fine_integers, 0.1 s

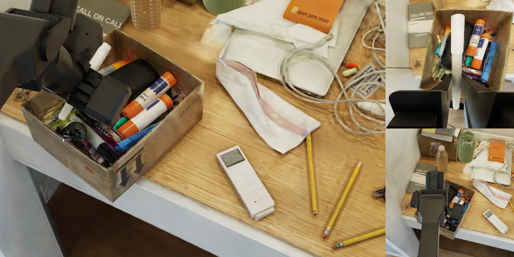R 423 140 177, 40 14 -90, 4 -99 -14, 11. Camera 15 -312 932, 48 29 -83, 52 -85 0
42290,14037,17695,-29306,-131,-6226,1067

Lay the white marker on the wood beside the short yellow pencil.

42893,11304,17625,-29697,-379,-6232,0
